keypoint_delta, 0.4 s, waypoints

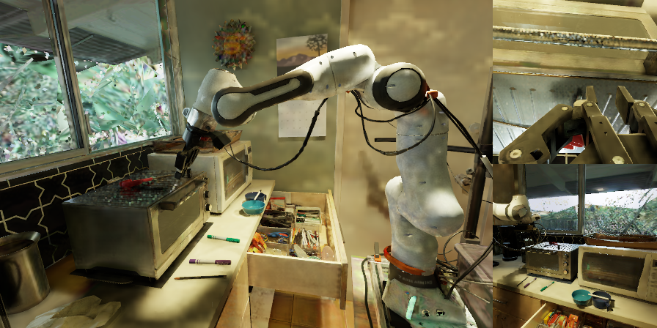R -222 202 763, -47 88 5, -14 -2 -99, 27. Camera 517, -1 23 97, 100 4 0

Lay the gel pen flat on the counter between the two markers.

R419505531499496515492497507
